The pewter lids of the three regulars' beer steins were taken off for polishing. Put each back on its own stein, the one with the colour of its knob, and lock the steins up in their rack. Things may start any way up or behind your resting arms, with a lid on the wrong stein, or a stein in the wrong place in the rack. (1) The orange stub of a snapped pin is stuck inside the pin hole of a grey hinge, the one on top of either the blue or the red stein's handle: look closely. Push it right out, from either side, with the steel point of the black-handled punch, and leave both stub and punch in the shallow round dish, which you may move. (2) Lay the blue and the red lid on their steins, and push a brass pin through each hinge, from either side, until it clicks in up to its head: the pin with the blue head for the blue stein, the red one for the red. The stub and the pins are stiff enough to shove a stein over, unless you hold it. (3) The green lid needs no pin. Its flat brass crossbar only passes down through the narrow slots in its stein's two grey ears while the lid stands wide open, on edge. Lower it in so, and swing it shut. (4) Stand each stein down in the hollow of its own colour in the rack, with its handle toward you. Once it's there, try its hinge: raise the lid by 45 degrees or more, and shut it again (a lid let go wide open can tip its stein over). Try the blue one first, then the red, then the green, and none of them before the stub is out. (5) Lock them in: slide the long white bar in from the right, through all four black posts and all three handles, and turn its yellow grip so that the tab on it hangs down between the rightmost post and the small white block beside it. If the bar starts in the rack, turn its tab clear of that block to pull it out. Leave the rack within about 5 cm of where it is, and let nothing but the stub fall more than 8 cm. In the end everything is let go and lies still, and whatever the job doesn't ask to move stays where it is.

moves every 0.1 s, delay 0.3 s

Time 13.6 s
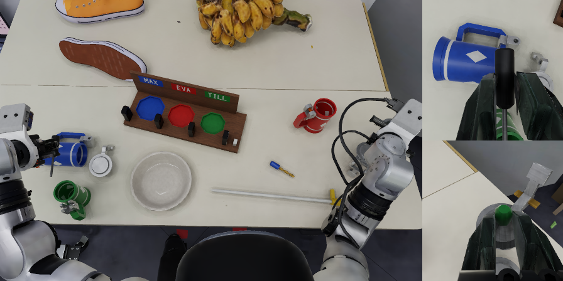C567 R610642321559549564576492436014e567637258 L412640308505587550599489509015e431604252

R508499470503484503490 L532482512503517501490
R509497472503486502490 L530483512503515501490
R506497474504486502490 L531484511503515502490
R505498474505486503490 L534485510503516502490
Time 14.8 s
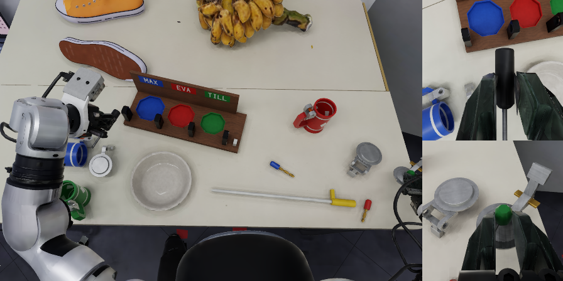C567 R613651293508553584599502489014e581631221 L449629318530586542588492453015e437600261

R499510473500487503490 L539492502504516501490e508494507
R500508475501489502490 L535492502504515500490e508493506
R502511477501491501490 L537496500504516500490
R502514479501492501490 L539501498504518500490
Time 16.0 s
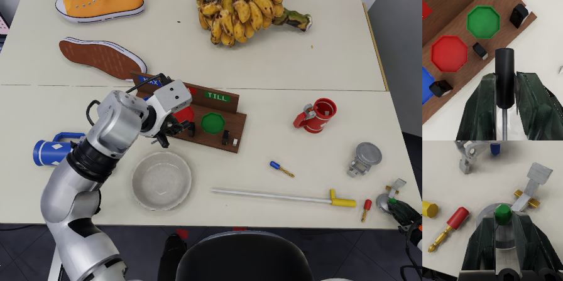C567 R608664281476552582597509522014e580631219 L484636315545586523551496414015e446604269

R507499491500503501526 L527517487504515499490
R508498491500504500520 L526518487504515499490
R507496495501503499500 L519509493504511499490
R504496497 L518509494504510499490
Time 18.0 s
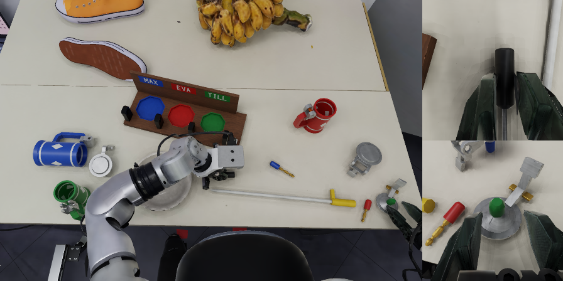C567 R610664279478552583598509520039e580631218 L509668297549587496503494400015e454622270

L501496507503499499526
L501497507503499499526
L501495507503499499520
L502494506
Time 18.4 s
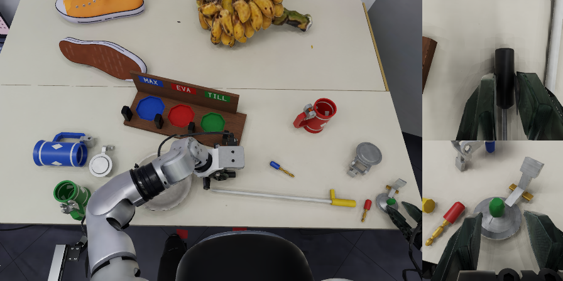C567 R610664279478552583598509520039e580631218 L510669297549587497502495400020e454622270

L502494505
L501496504
L501497502
hold
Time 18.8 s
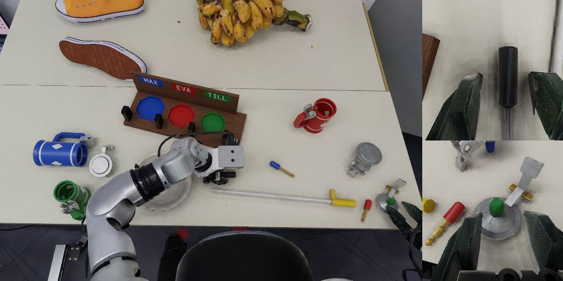C567 R610664279478552583598509520039e580631218 L510668298549587499503497400040e454622270

hold
hold
hold
hold
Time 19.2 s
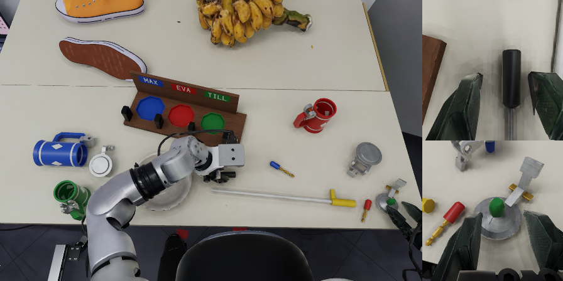C567 R610664279478552583598509520039e580631217 L510667299550587500503498400040e454622270

hold
R502491489500502499500 L491489498500499499500
R505482479500503499500 L483477497500498498500
R502468487501509496500 L476476490501492494500
R498461499501515494500 L475482482501487491500
R495468505501512495500 L483489484501489492500
R496467506501514495500 L484487486503489491500
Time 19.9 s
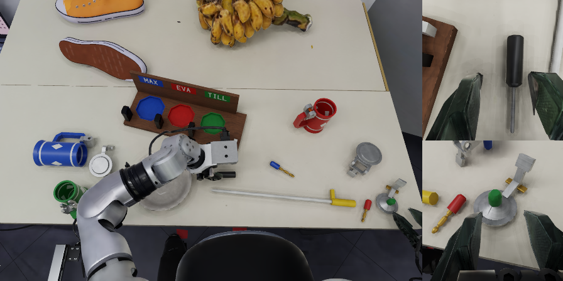C567 R612659273484554583599507515039e579629213 L504662299551586504508500400040e449621267

R498464504501518494500 L478488485504486490500
R497473501501513495500 L482491487502489492500
R497476501500514495500 L485488489504489492500
R499477500500519495500 L479490488506486491500
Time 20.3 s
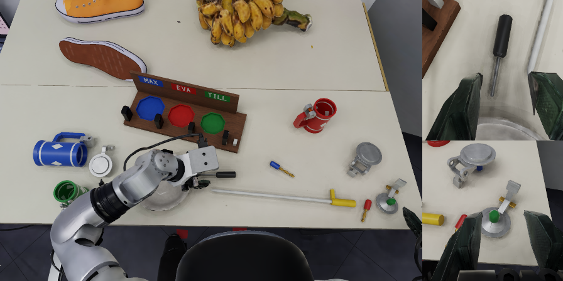C567 R610647275503554584600499497039e577627207 L494660293556581517526501404040e439622256

R497476502501522495500 L471493484507483490500
R497480501501523495500 L474488488511483489500
R497488499501524496500 L476487492513483489500
R497495498500525498500 L476488493513482490500
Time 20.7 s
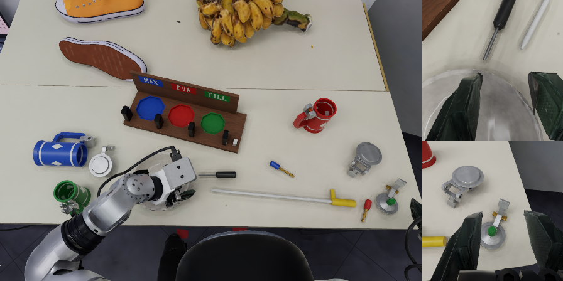C567 R609638277520552583598493481039e576628207 L487659288558576529541503409040e432623243

R496504497499525499500 L474489495515482491500
R491508499499521500500 L473490496515482492500
R490513502501520500500e491509501 L472493495515482494500
R490518504502521501500e488511499 L473495492514483494500
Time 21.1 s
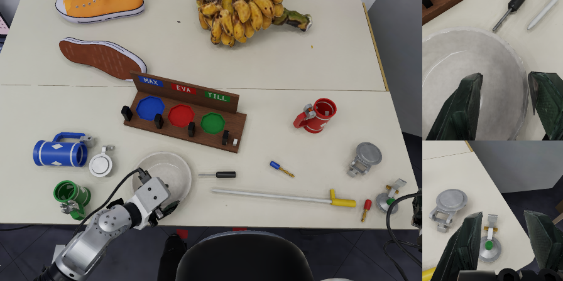C567 R609632278551547573585487449039e576636218 L475657282556563553565506424040e431622218

R490522505503522500500 L472499490512482495500
R490525504504522500500 L472502488510482495500
R492528501503523498500 L473503487509482495500e524497471
R492530500501524497500 L473504485508482494500e524497475
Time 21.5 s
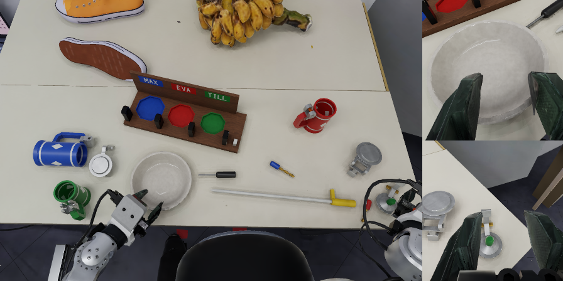C567 R606636278566545560572487432039e573639220 L466655281546549574580512442040e438624202

R492531501501524496500 L474505484507481494500
R491531502502523496500 L474506484506480493500
R490532503502522496500 L475507484505480494500
R489532504503521496500 L474507483504480494500
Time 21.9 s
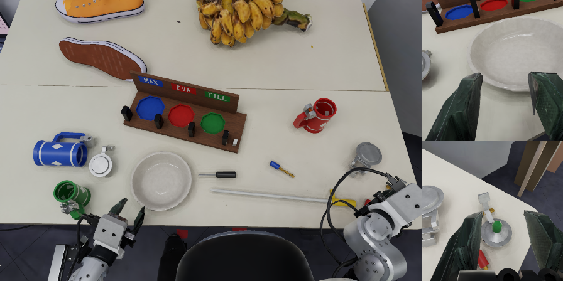C567 R603648278582543537546489412039e559649225 L454655277526534590594514468040e449625192

R491520505502513497500 L475508483503480495500
R494508505501506497500 L475508483502479495500
R495500505e489502506 L475508484502478494500
R495499505e488502506 L475508484501478494500
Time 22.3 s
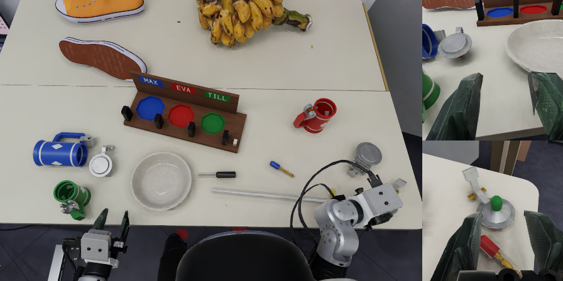C567 R601659277589541517524490403039e551652227 L445656274506525597599511491040e456627188

R495499505 L477508484501479494500
R496497505 L481506486501482495500
R495499505 L484505488500485495500
R496499504 L491505491499491497500
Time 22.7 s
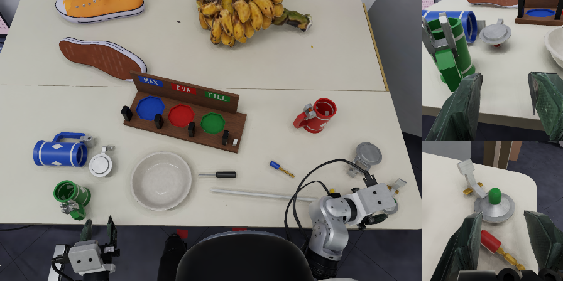C567 R601660277591539513519489402039e547652229 L435657269479520596598505521040e463629188

R498499503 L493505491499493497500
L494505491499493497500
L493505490499492497500
Re493500502 L493505491499492496500
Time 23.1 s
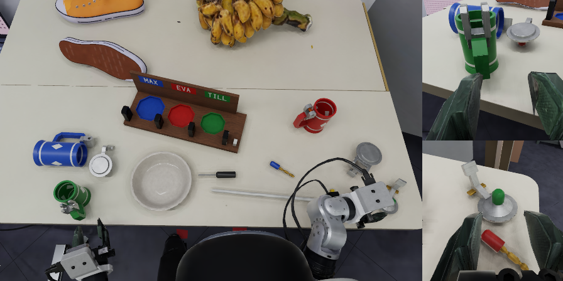C567 R600660278591539514520490402039e547652229 L430658268467519592594503534040e466631188

Re494500502 L493505491499493496500
R501500498 L493505491499493496500
R502499499 L496505491499494497500
L499505492498497498500
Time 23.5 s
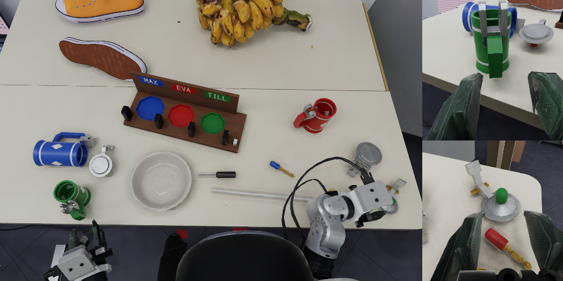C567 R599660278591539515520490403039e546652230 L427658266459518589591501542040e468632188

L501505494498499498500
L502505494
L502505494
L502504494
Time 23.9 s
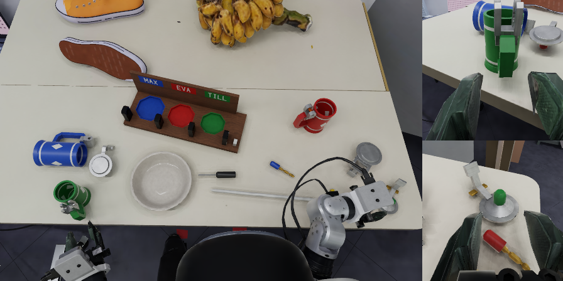C567 R600660278591539515520490403039e545652230 L425658265455518588589499546040e468632188

L502503496
L503502498
L502501499
hold
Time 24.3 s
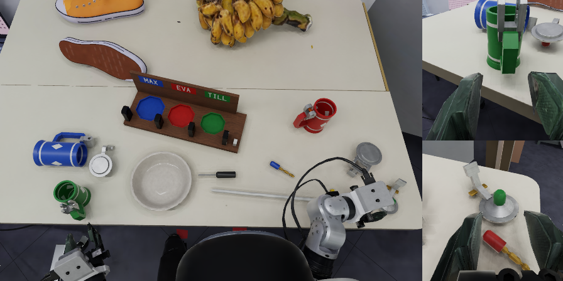C567 R600660278591539515520490403039e545652230 L425659264454519587589499546040e469632188

hold
hold
R509503501 L499500509
R516505502 L497501515
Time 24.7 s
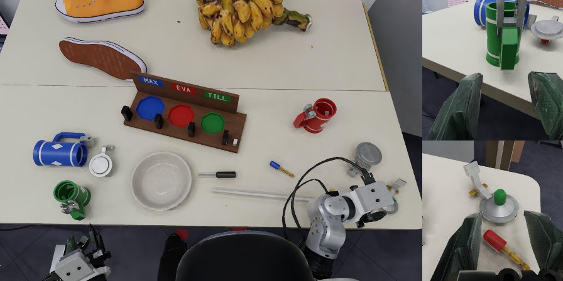C567 R600660278591539515520490403039e545652230 L425659264455520587589499546040e468632188

R516506502500500501500 L496502515
R514506502 L495503511
R512506502 L494502509
R512505501 L494502508
R509505501 L494503506
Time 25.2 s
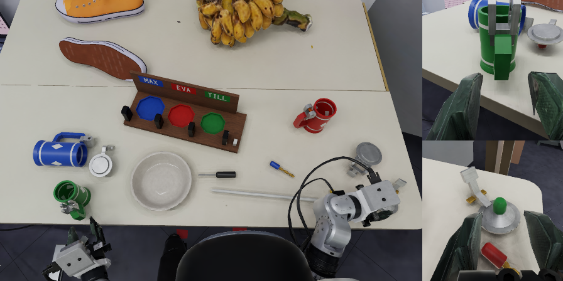C567 R605661279591539515520490403039e548652231 L425659269456519588589498545040e466634190

R509504501 L494503506
R509504501 L493503506
R509504501 L493503506
R508504501 L493503505
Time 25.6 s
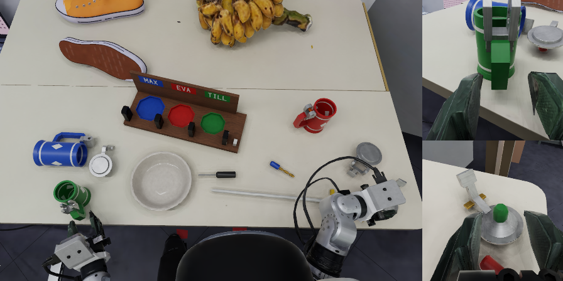C567 R608662279591539515520490403039e549652232 L424660272456519588589498545040e464636192

R506502501 L495502503
R504501500 L496501501
R502500500500500500460 L496501500500499500460
R502501500500500500460 L497500500500499500460
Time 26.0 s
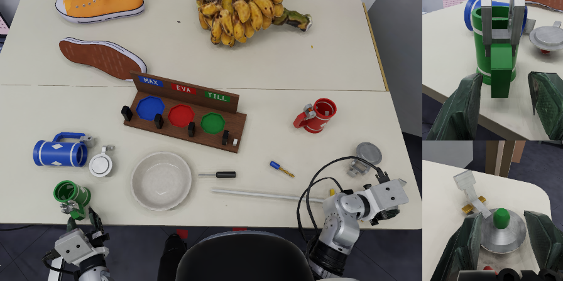C567 R610663280591539515520490403039e551652232 L423660274456520588589498545040e463637193

R502500500500500500476 L497500500500499501475
R502500500500500500486 L497499501500499501486
R501500500500500500486 L498499501500499501486
R500501500500500500486 L498499500500499501486
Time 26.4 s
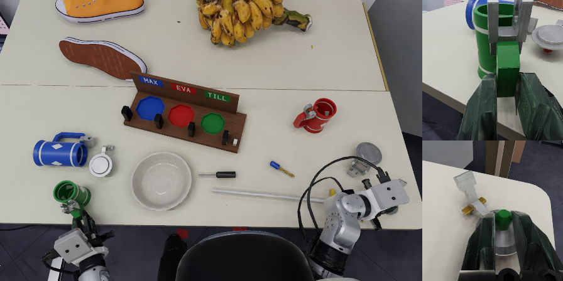C567 R610663280591539515520490403015e551652232 L423661274456520587589498545014e463637194

hold
hold
hold
hold
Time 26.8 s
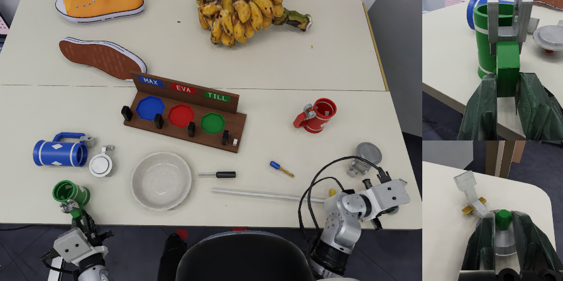C567 R611663280591539515520490403015e551652232 L422661274455520587589498546014e463637194

hold
hold
hold
hold
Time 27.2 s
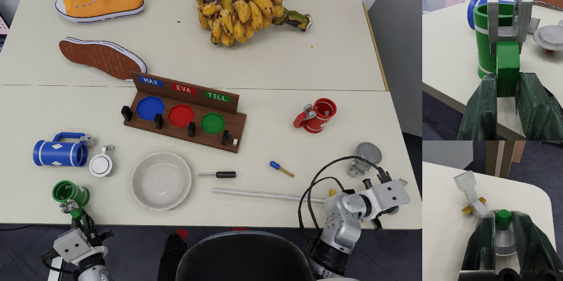C567 R611663280591539515520490403015e551652232 L422661274455520587589499546014e462637194

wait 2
R500486500500499500490 L501486501
R499472501500498499490 L502472502501501500490
R494466507500492496490 L513468511502507499490
R490470512500488493490 L522473519503512498490
R490480512500488494490 L521483518503512497490
R489483514501487494490 L523485519503513497490
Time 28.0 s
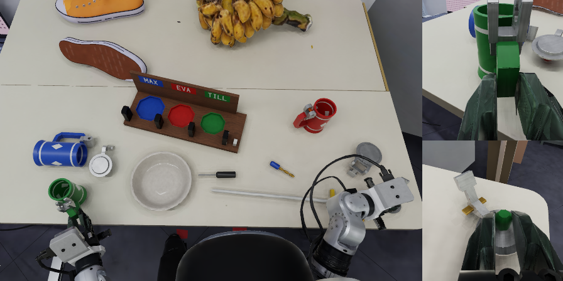C567 R610657281591538518524489404015e553651232 L423653275457519588590500544014e461635193

R489483515501486493490 L526484522503515498490
R489484514500486493490 L526485521503514498490
R489483514500486493490 L527486520503515498490
R488482514500485492490 L530485522503516497490
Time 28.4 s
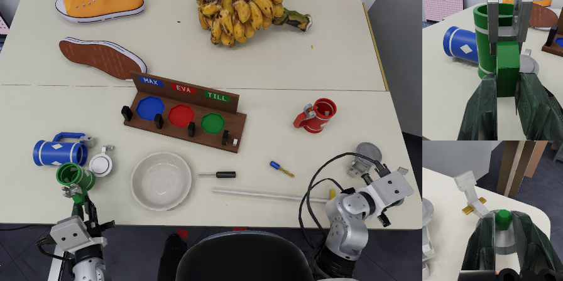C567 R606652285589532532538486409015e555651230 L430647283471515595596498529014e456635194

R489484512501487493490 L529487520503515497490
R489484513501487493490 L530488519502515497490
R490482513501486492490 L533488519501516498490
R492482511501488492490 L531489517501516498490
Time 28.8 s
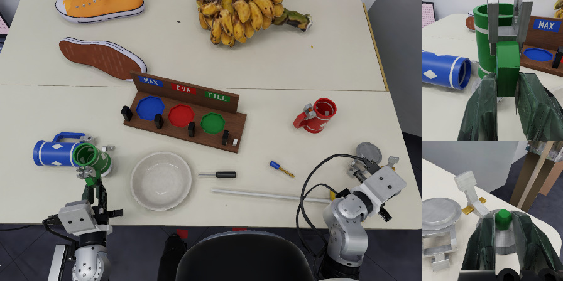C567 R602648290584526548553481418015e559649227 L439641291488511599599496512014e450635199

R491483511501488492490 L533491514499516497490
R489482513501487492490 L536492514499517497490
R491482511501488492490 L534493513499515498490
R490482511501488492490 L535494511498515498490
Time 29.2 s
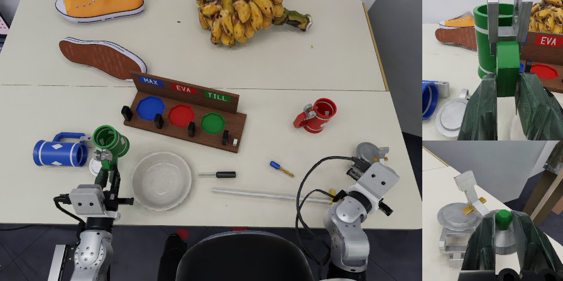C567 R598644294576521561565476428015e563647224 L448637297505509599600496495014e445636205

R490481512501487491490 L539495510497517499490
R491482511502489492490 L536495508497515499490
R490482511502489491490 L536497507495515499490e488494525
R489482512502488490490e517487497 L539498506495516499490e489494529
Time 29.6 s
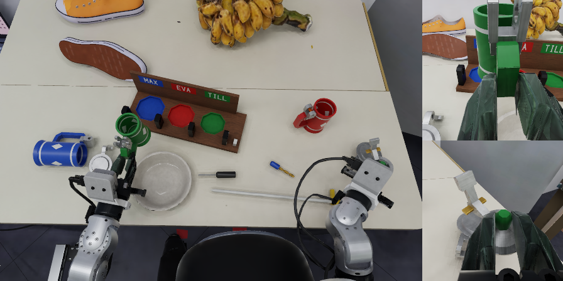C567 R593640299566515574574469440015e567645223 L460633303524509597597495477014e441636213

R491482511502489490490e517486498 L536499505495515499490
R490483512502489491490 L536502504494515499490
R489485514501488491490 L538503505493516500490
R491485512502490490490 L534503504494514500490
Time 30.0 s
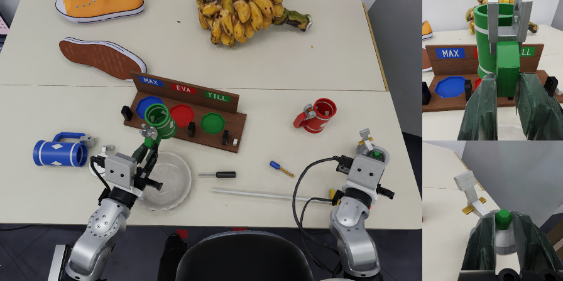C567 R588635303555508583578460452015e572641223 L473630306541511590591495459014e437635223

R492484512502491489490 L534508505494514501490
R490483513502490488490 L536509507495515501490
R491483512503491489490 L534508507496514501490
R491483512504491489490 L533513508496514502490
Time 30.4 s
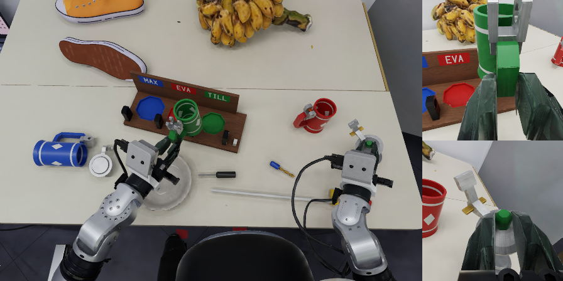C567 R584632307544505590581454463015e576637223 L484630308554515583584493446014e437635232

R490482513504491487490 L534515511497515503490
R491481513504492487490 L531514512498514503490
R491482513504492488490 L528519514499514503490
R491483513504492488490 L527522516501514503490
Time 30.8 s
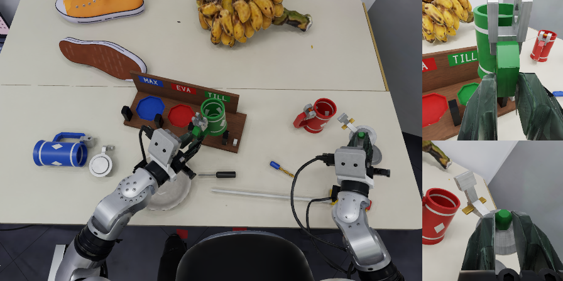C567 R578629312530499596578443475015e580634225 L498632311570518569571491430014e440636243

R491482513504492487490 L528523518503514502490
R491483513504492487490 L527524519504513503490
R490483513505492487490 L526525520504513503490
R490483513505492487490 L526525520504514503490
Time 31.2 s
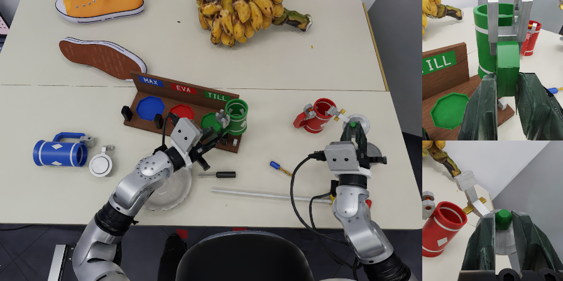C567 R573626316518495598572433484015e583630228 L508640317580520556558492419014e447636253

R495485509505496491490 L516516514503509502490
R492483511505494488490 L505507508502504502490
R487481515505492484490 L500498503
R482479518505489480490 L503493502
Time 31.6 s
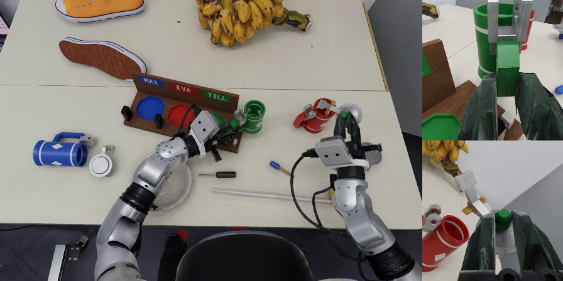C567 R569624319507492599566425489015e584627232 L516648322587520545547496412014e454637259

R481481517504489480490 L503491502
R479482516502489480490 L503491502
R478482516501489480490 L502494501
R476483514499490480490 L501496501
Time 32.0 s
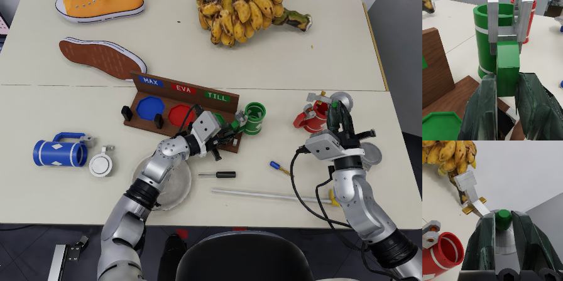C567 R561620325491490599550413496015e586623238 L517650323587522544545497411014e456637261

R475485512497491480490 L501497501
R474486510495493481490
R472486508493494481490
R471487504491496482490
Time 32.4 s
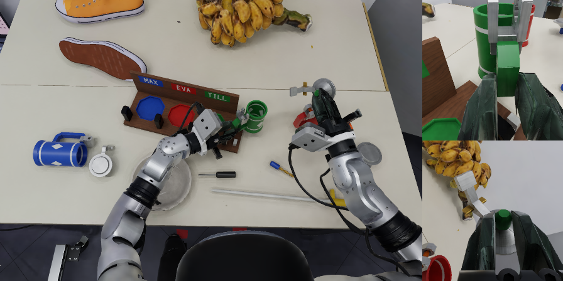C567 R551618329474497597528404505015e586618245 L517649323588521543544498410014e456636261

R473489502489498482490
R474492499487500484490
R475494497486502485490
R475496495485503486490
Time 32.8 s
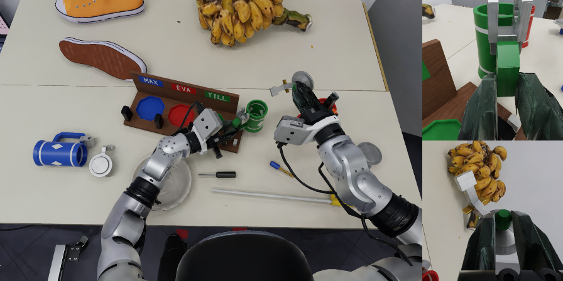C567 R539616330467517593504402520015e584612254 L517649323588521543545498410014e456636261

R477496495485504487490
R477496495485505487490
R477496495485506488490
R480496497486506489490
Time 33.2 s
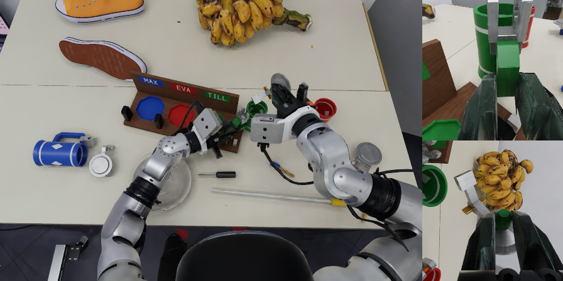C567 R527616327471542586485409539015e576606266 L517648323588521543545498411014e456636261

R485497498488506491490
R487495500491505493490
R492492502496504497490
R496495503499503500490
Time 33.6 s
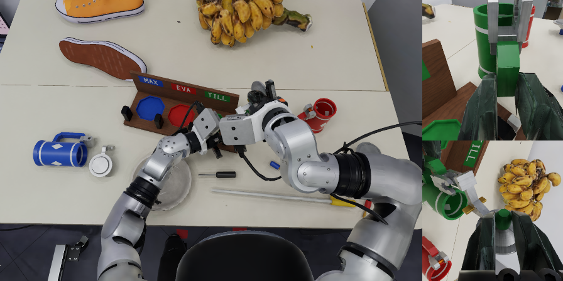C567 R518618323482563576471423557015e566597275 L517648323588521543545498411014e456636261

R497497503
R495496503502501502490
R495495504503501502490
R494494505504501502490
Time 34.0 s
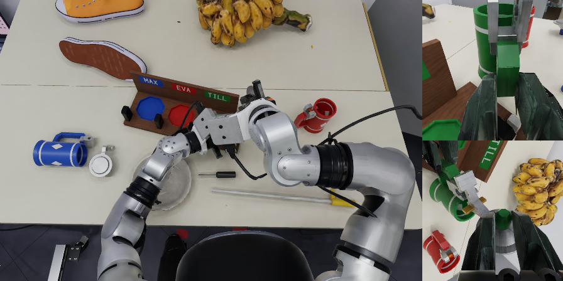C567 R516621322488569571468429563015e561595277 L517648323588521543545498411014e456636261

R495494505504501502490
R495494505504501502490
R495492505504500502490
R495491504503500502490 L501498499
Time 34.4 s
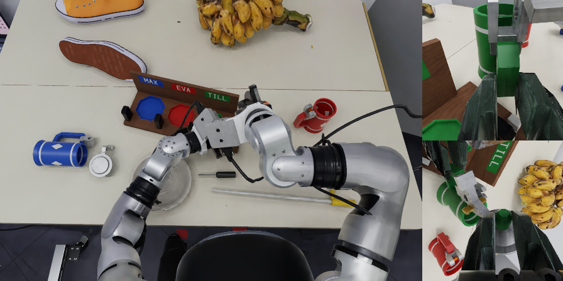C567 R516623322489571570468431565015e560595278 L517649323588521543545498411014e456636261

R495490504503500502490 L501497499
R496490504503500502490 L501497499
R496489504503500503490 L501497499
R496489504503500503490 L501497499
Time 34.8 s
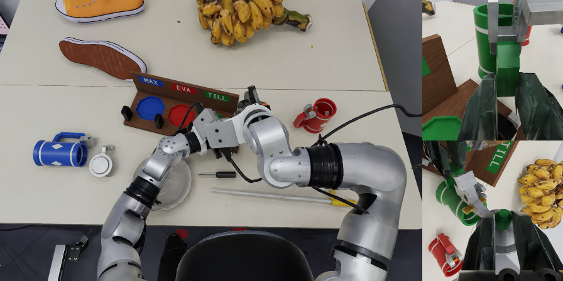C567 R516624322490570570468431565015e559596278 L517650324587522544545497411014e456636261

R496490503503500502490 L501498499
R497493502
R498495501 L499502500
R498497501 L499503501
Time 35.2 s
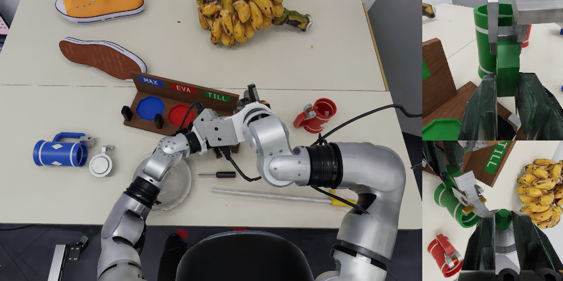C567 R515623323489569571469430564015e559596278 L517648323588521543544498410014e456636261

R499497501 L499503501
R499498500 L499503501
L498503501
L499502501
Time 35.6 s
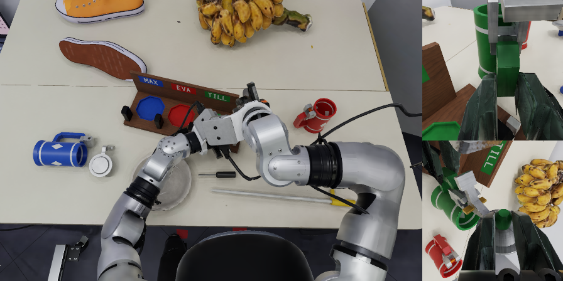C567 R514622323489569572469429563015e558595278 L517648323588520543544499410014e456636261

L499501501
hold
hold
hold
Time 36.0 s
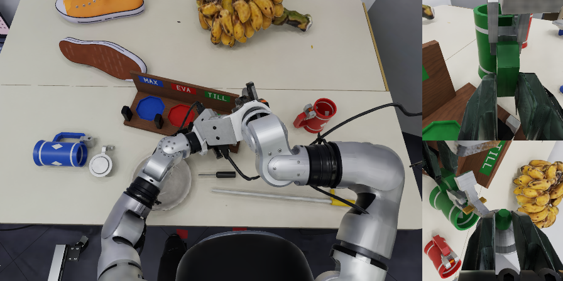C567 R514622323489568572469429563015e558595278 L517649323588521543544498410014e456636261

R502500502500499501490
R503500503500499502490
R501500502
hold
R501503500
